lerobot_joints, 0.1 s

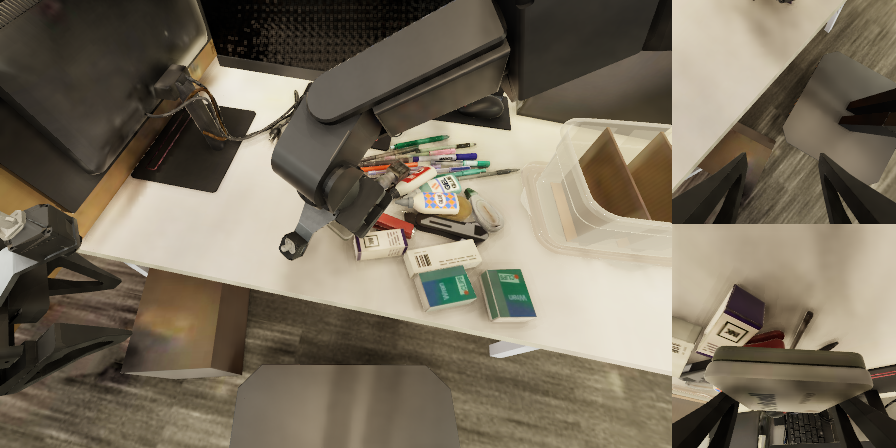R joints -90 2 117 -98 -63 36 81, 473 -1 86, 34 -29 -89, 66 75 1, 69. L joints -38 -68 27 145 72 -19 -68, 292 243 171, 24 -43 -87, -87 -50 0, 56. Torso joints 100. Base. Camera 219 26 461, 50 0 -87, 0 -100 0
{"right_j1.pos": -90.1, "right_j2.pos": 2.2, "right_j3.pos": 117.3, "right_j4.pos": -97.5, "right_j5.pos": -63.0, "right_j6.pos": 36.3, "right_j7.pos": 81.4, "right_grip.pos": 69, "left_j1.pos": -37.5, "left_j2.pos": -68.1, "left_j3.pos": 26.8, "left_j4.pos": 144.6, "left_j5.pos": 72.2, "left_j6.pos": -18.6, "left_j7.pos": -67.9, "left_grip.pos": 56, "t1.pos": 100.0, "forward.pos": 0.0, "left.pos": 0.0, "turn_left.pos": 0.0}

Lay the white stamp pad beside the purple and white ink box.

{"right_j1.pos": -90.7, "right_j2.pos": -4.5, "right_j3.pos": 119.8, "right_j4.pos": -95.3, "right_j5.pos": -66.2, "right_j6.pos": 33.2, "right_j7.pos": 80.6, "right_grip.pos": 29, "left_j1.pos": -37.5, "left_j2.pos": -68.1, "left_j3.pos": 26.8, "left_j4.pos": 144.6, "left_j5.pos": 72.2, "left_j6.pos": -18.6, "left_j7.pos": -67.9, "left_grip.pos": 57, "t1.pos": 100.0, "forward.pos": 0.0, "left.pos": 0.0, "turn_left.pos": 0.0}
